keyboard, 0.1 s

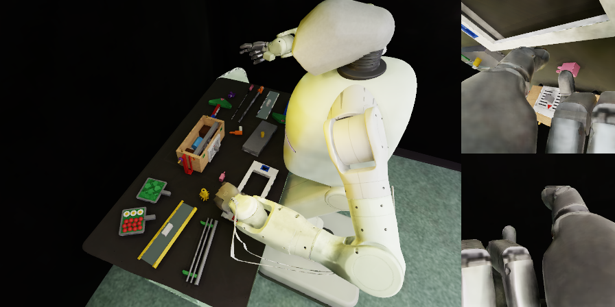R 60 593 1202, -100 5 -5, -1 -78 -62, 48, tips -36 -68 203, -33 -124 202, -15 -76 100, 4 -80 92, 22 -87 79. L 16 799 485, 20 86 48, -91 -2 41, 22, tips -32 89 193, -31 117 192, -12 79 98, 5 80 91, 24 86 80. Camera 863, 0 76 65, 100 0 0

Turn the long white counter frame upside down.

R> x1 L> z2
